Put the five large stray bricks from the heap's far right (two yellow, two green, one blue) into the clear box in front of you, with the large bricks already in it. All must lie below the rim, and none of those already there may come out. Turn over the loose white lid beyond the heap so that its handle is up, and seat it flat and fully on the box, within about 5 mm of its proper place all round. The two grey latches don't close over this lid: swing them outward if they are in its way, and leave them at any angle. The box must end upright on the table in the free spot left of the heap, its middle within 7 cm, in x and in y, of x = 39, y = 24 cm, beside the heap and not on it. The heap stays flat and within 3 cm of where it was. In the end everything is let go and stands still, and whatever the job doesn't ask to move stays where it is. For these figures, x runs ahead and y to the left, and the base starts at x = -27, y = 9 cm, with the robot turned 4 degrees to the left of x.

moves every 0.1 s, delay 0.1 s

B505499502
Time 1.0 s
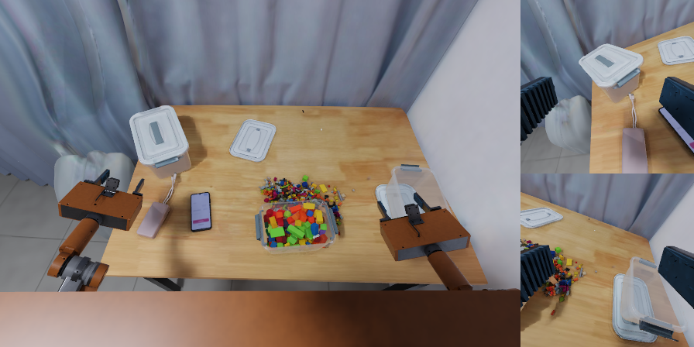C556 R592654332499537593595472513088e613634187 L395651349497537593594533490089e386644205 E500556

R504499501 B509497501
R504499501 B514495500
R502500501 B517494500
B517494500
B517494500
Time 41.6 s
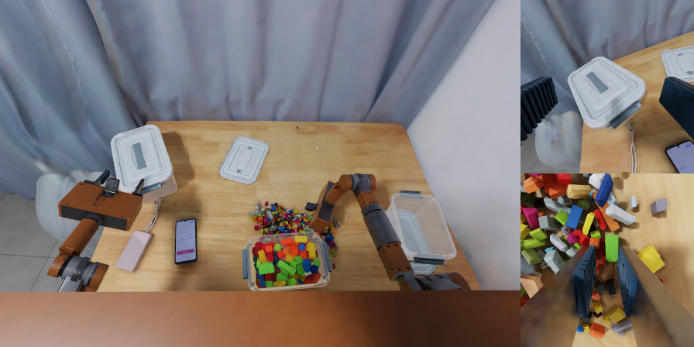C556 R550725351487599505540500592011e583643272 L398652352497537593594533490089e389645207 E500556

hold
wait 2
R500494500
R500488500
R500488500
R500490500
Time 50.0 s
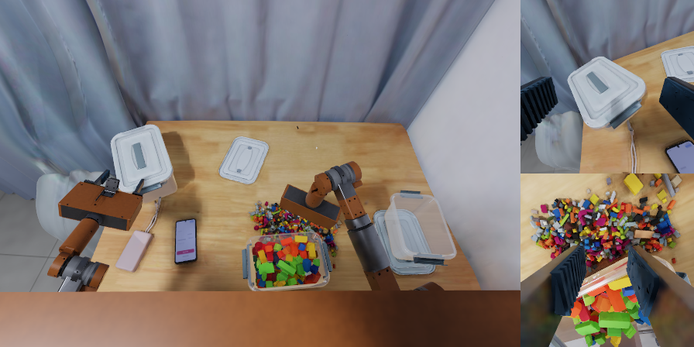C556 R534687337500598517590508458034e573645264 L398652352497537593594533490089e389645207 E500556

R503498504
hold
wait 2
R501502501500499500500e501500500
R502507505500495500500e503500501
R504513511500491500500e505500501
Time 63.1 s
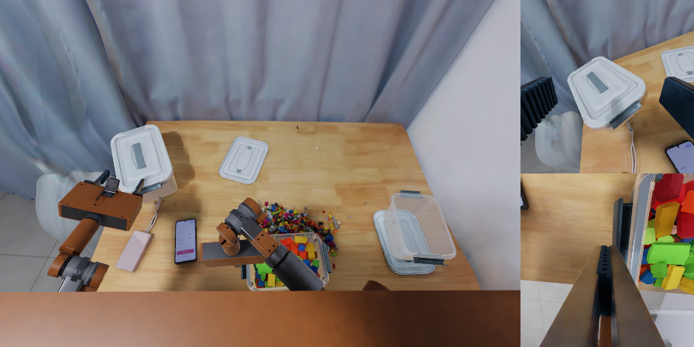C556 R481693301499600506600500508000e546638257 L398652352497537593594533490089e389645207 E500556

hold
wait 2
R507501502e505502500
R527505505498501501500e519509497
R554508508497501502500e538517493
R577508510497501501500e553522487
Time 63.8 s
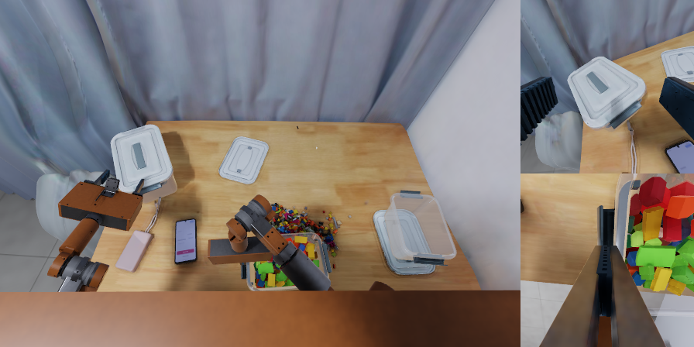C556 R489693303498600505600502508000e553641256 L398652352497537593594533490089e389645207 E500556

R593506509e561521483
R598501506501501500500e565517479
R593497503503500498500e562512478
R577494500503500497500e550507482
R548495498e531503488
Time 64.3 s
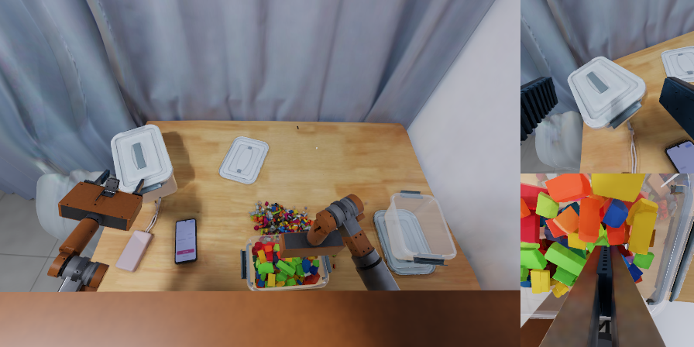C556 R535693307498600506600501507000e581649248 L398652352497537593594533490089e389645207 E500556

R519498499e512501495
R503500500
hold
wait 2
R502505500
R504511500
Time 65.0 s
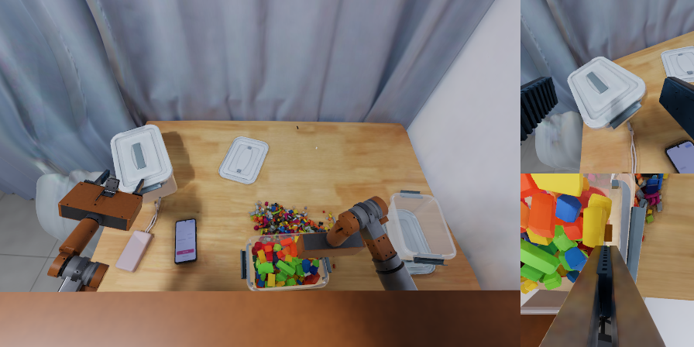C556 R543693307499600507600500507000e588650246 L398652352497537593594533490089e389645207 E500556

R506510499
R508508500
R511504500
R513501500
R513501501
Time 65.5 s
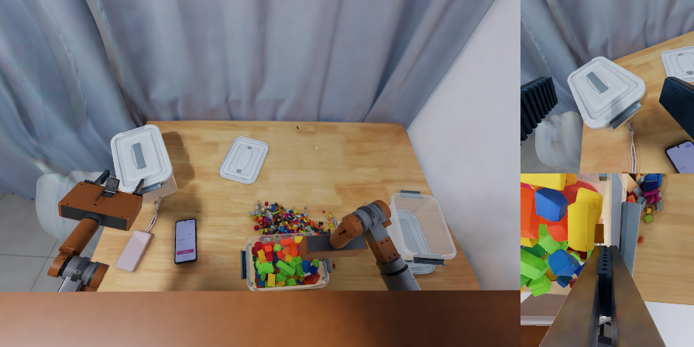C556 R546696307499600506600501507000e591650244 L398652352497537593594533490089e389645207 E500556

R513501501
R512502501
R511503501
R507502500
R507501500
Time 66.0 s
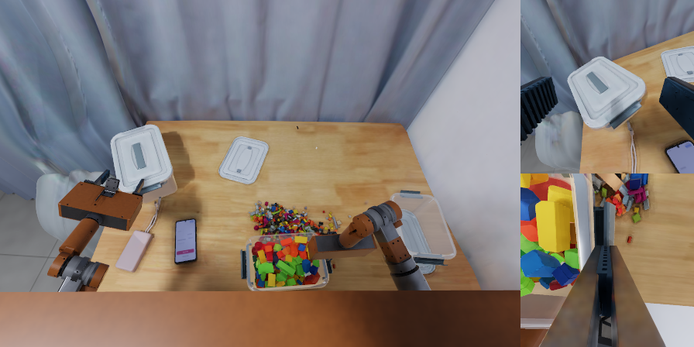C556 R552697307499600506600501507000e596650243 L398652352497537593594533490089e389645207 E500556

R507501501
R507501501
R506495500
R506489500
R505487501
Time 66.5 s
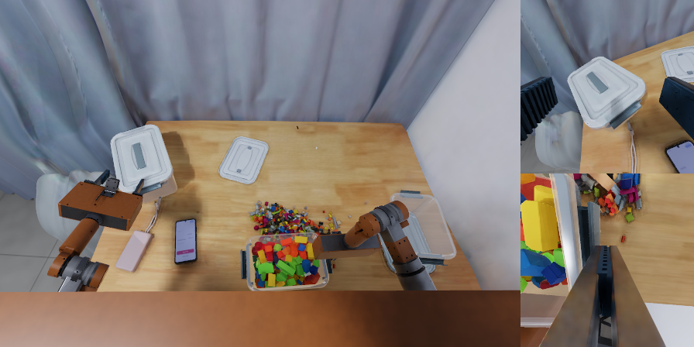C556 R556696307499600506600501507000e598650242 L398652352497537593594533490089e389645207 E500556

R503492501
R502492501
R503490500
R502494501
hold
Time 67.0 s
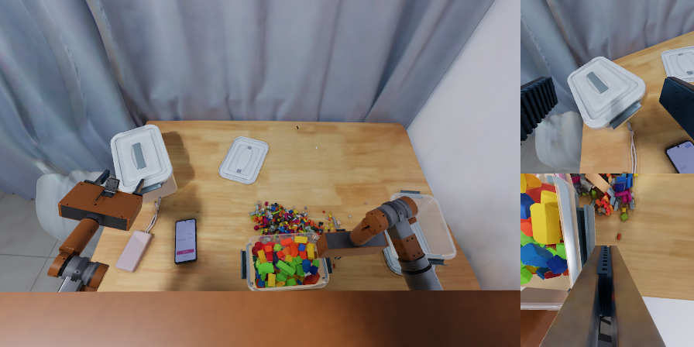C556 R557692307499600506600501507000e598650244 L398652352497537593594533490089e389645207 E500556

hold
hold
R501501502499501501500e500500502
R502503507496506504500e499499506
R504506513492513508500e498498512
R503505520489519513500e497497517
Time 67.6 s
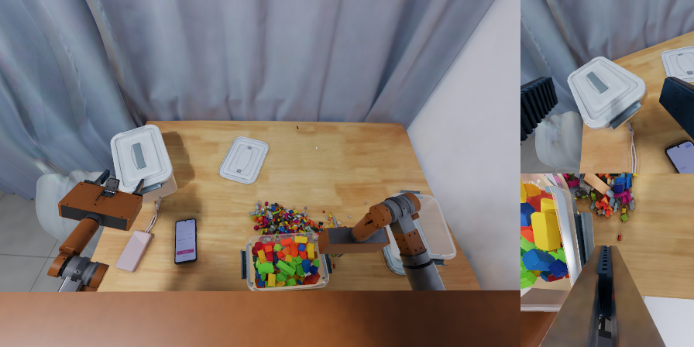C556 R558692309495600502600505501000e598649247 L398652352497537593594533490089e389645207 E500556

R501502526487524519500e497496522
R498496532485528524500e497495525
R495487537483530529500e496493529
R492476543483531534500e496492530
R492464548484531537500e497491530
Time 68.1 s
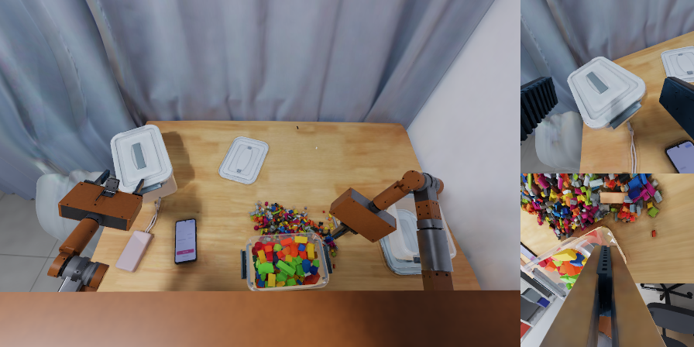C556 R557691322456589487582534455000e597647257 L398652352497537593594533490089e389645207 E500556

R496454552485529539500e497490530
R501448553486527540500e498489529
R507445550488524540500e499490525
R512447544491519537500e499490522
R515454536493515531500e500491518
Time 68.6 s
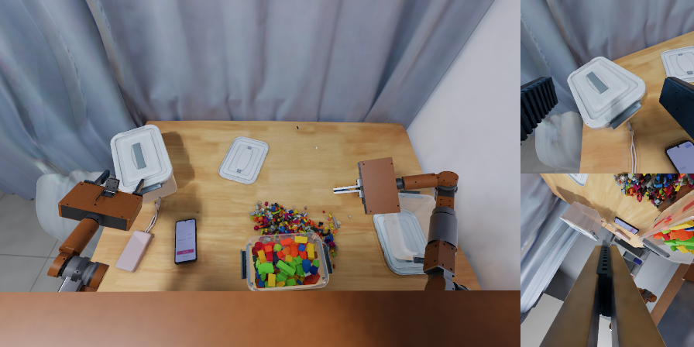C556 R556664351404527509506550414000e596642273 L398652352497537593594533490089e389645207 E500556

R514465527495511523500e500494513
R509480515497506513500e500496508
R503493505499502505500e500498503
hold
hold
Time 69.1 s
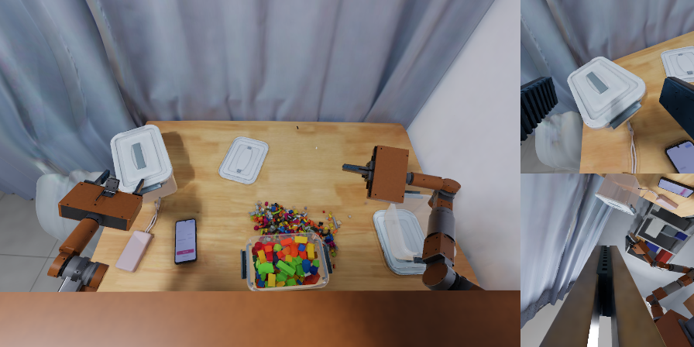C556 R561651361402500522480542411000e595639278 L398652352497537593594533490089e389645208 E500556

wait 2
L503503503e501501503
L511511510498501497500e502504512
L522522520496503494500e504507523
L533530530495504493500e506509534
L543536536494504492500e507509544
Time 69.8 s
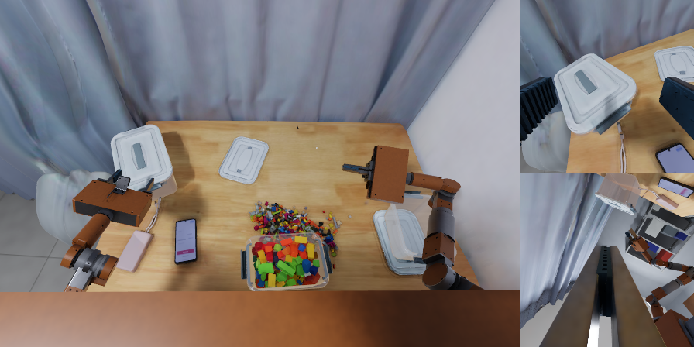C556 R561651361402500522480542411000e595639278 L405659358502541591595527486089e390647215 E500556

L551538541492505491500e509508553
L556538545491506491500e510505561
L558535547491506492500e511501566
L557532547490505494500e512496568
L553528546490505495500e512491570
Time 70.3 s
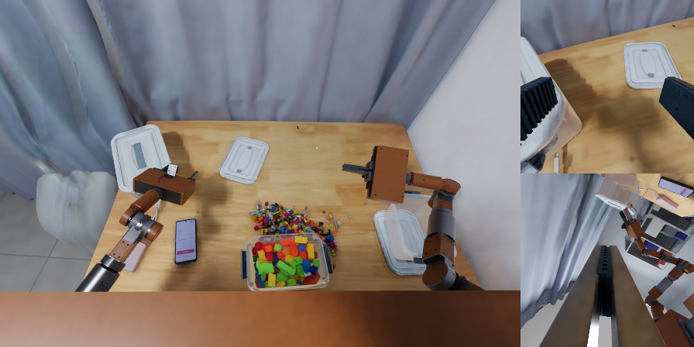C556 R561651361402500522480542411000e595639278 L433681380518554582596509473089e395649244 E500556

L547522544491504497500e512485568
L538517541491503499500e512481564
L530512538492502500500e511478560
L520507534493500501500e510476553
L512504530494499502500e509477545
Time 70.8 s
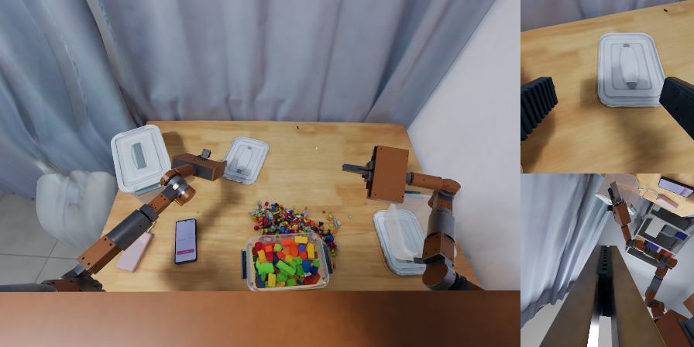C556 R561651361402500522480542411000e595639278 L454692400524567570595499468089e400641276 E500556

L506501525496499503500e508479536
L502499519497499502500e505483526
L501498511e503490515
L500498505e502496506
hold
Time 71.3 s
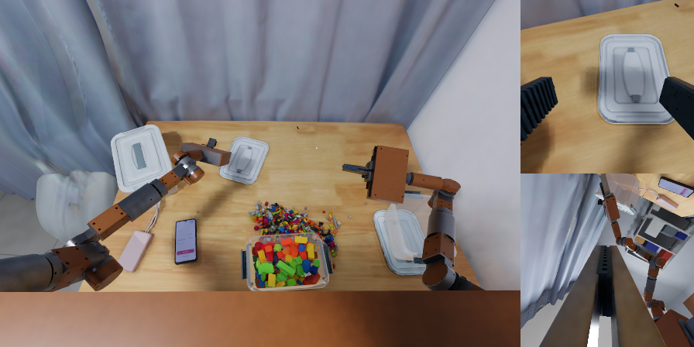C556 R561651361402500522480542411000e595639278 L456693410521572566595500469089e403632291 E500556

hold
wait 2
L500503501e502499502
L499511505499500501500e506496505
L498520509e512494509
L499525511e515492511
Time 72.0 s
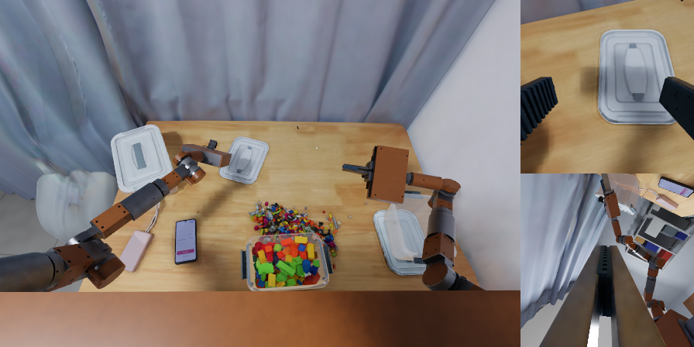C556 R561651361402500522480542411000e595639278 L456697411521573566595500469089e405631293 E500556

L498530509499500501500e517490512
L497529506498500501500e518489513
L499525503e516490511
L499520500498500500500e513491509
L499512499e508494506
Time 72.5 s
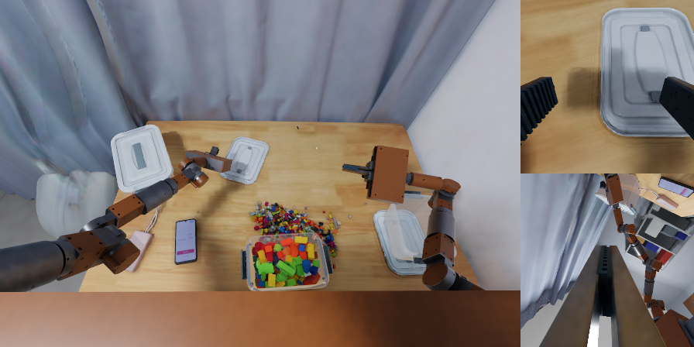C556 R561651361402500522480542411000e595639278 L455711414521574564595500469089e413627298 E500556

L500504501e503498502
hold
hold
hold
hold
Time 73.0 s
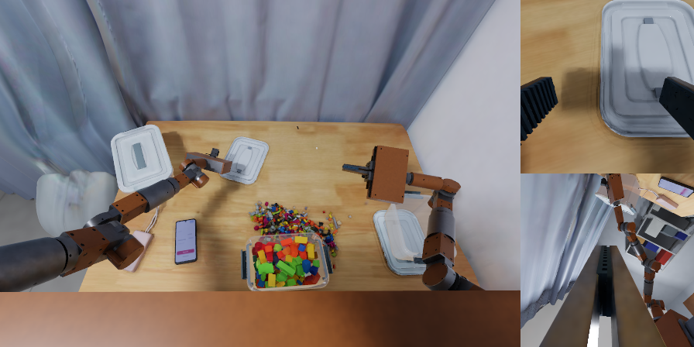C556 R561651361402500522480542411000e595639278 L454714414521575563595500469089e416624301 E500556

R500500500499500500514 L500501501499500501494
R500501501498500500505 L501502502498500501494
R500501502496500501500 L501504506497501501484
R500501502494500502500 L500506507495501502487
R500502502493500502508 L501503510495500502482
R500503503493500502508 L503502510495500502488
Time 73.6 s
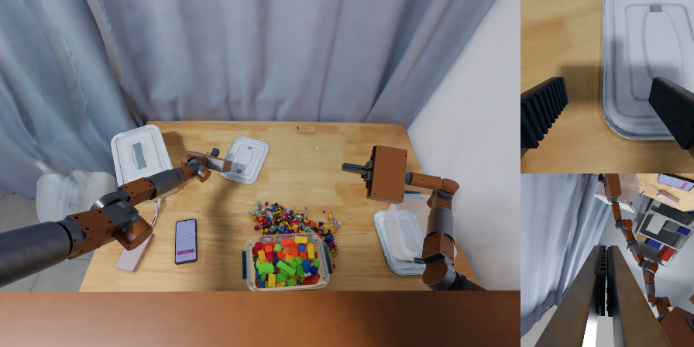C556 R561651361402500522479535409002e595640278 L454716416519579558595500469067e422616308 E500556

R500505503493500501506 L502507510495500502482
R500504503493500501500 L500508509495500502487
R500504503493500502500 L501505509497500501482
R500503502496500501500 L501505507497500501488
R500503502496500501500 L501506507496500501495
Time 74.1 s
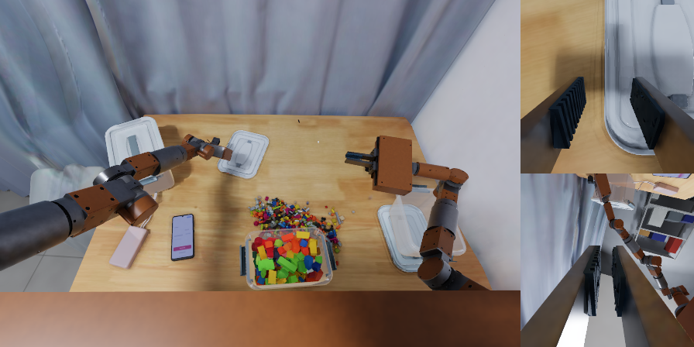C557 R566645356403500524477521405009e596643273 L460712415517584551594500467036e430608312 E500556

R500504502494500502505 L501505507497500501490
R500503502496500501505 L501505506497501501490
R500503502496500501500 L501506507497501501500
R500504503494500501500 L501508508497500501500
R500504503493500502500 L501509506
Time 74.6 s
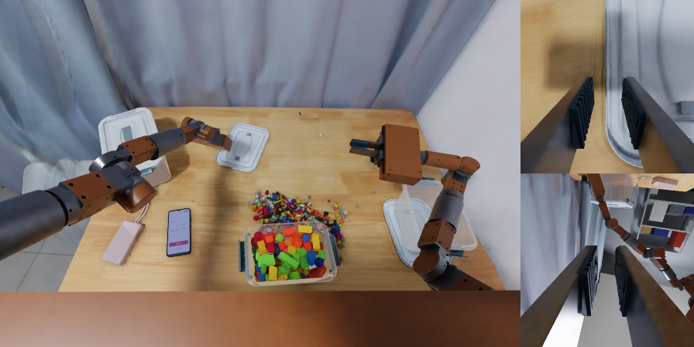C555 R559633361403500523478512403014e588640280 L453701420516587546595500468024e425600318 E500556

R500503502497500501500 L501507505
R500503501497500501505 L501507505499500501495
R500503502494500502505 L501509506500500500495
R500504503493500502505 L501508504
R500504503493500501500 L501506502
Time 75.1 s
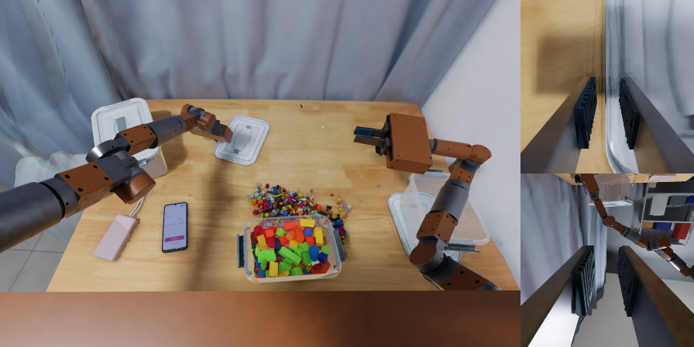C555 R560622368402500522478501402019e587636290 L454693428515588544595500468019e426594325 E500556

R500503503493500501500 L500503502
R500504503493500502500 L500502501
R500503503492500502505 L500501501499500501481
R500503503492500502505 L500502501499500500481
R499504503493500502505 L500502501500500500491
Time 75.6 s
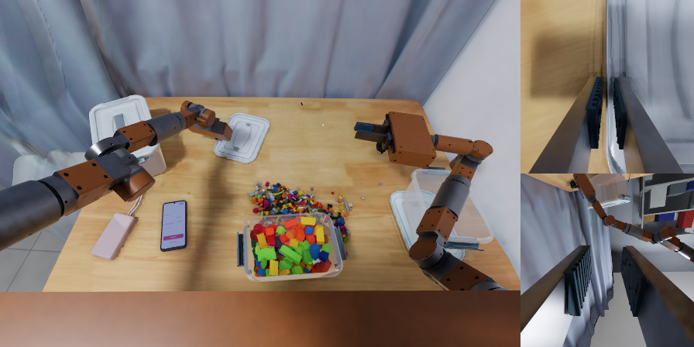C555 R566619366402500521479488403024e593634289 L459689424514589544595500469009e432592321 E500556

R500502502493500502500
R500502502493500502500
R500503503493500501500
R500503503493500501505 L500496500
R500503503493500502505 L500492500
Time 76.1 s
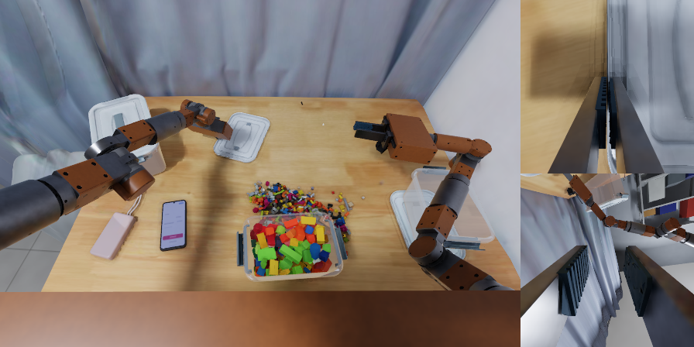C556 R567618365402500522479473406030e594632287 L461687422515589544595500469002e433590319 E500556

R500501502492500502505 L500487500
R500501502492500502500 L500486500
R501501503493500502500 L501486500504500499499
R501501503493500502500 L501486500506500498499
R500502503492500502505 L500489496510500496499e447538482
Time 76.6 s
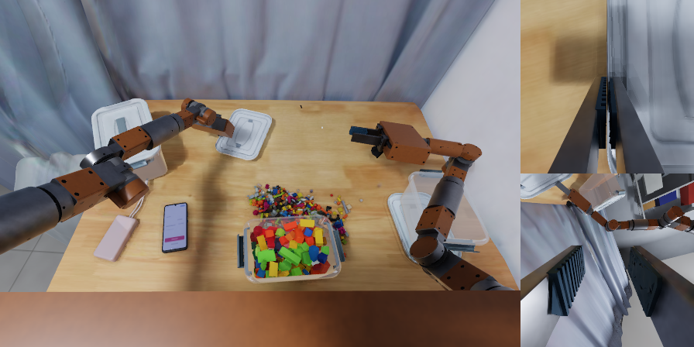C555 R559626372402500522480460411036e587634293 L456687429516587547595500468002e419599323 E500556

R500502502492500502505 L500489497512500496499e455529482
R500500501496500501500 L498497497507501499499
R500500502497500501500 L499497497506500498499
R500501502495500501500 L501490498509500496499
R500501501495500501500 L500493498507500497499
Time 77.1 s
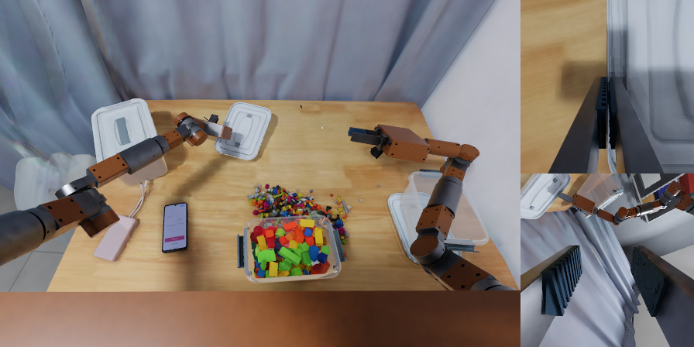C555 R559627373402499522481450416041e587634293 L455682429520576561595500468002e402613316 E500556

R500501501496500501506 L499496497507500498499
R500501502496500501506 L501493498508500497499
R500501502495500501500 L501494498507500497499
R501500501497500501500 L500497499505500498499
R500500501498500500500 L500496498504500498499
